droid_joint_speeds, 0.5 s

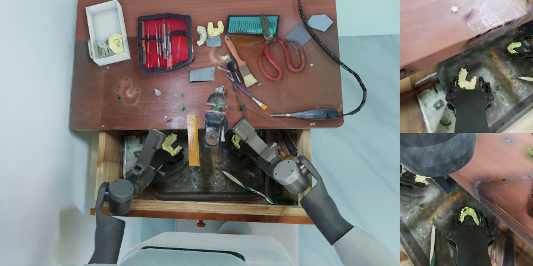R joints -9 29 -39 -102 10 34 6, 318 -38 -136, 48 48 -73, 71 -70 0, 57. L joints 36 17 3 -112 3 29 -21, 299 177 -128, 59 -33 -74, -48 -88 0, 68. Camera 166 -68 952, 16 14 -98, 1 -99 -14

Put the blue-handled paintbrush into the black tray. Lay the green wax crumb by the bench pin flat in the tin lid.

[0.00, 0.00, 0.00, 0.00, 0.00, 0.00, 0.00, 0.20, -0.01, -0.24, -0.14, 0.01, 0.29, -0.02, -0.25, 0.06]
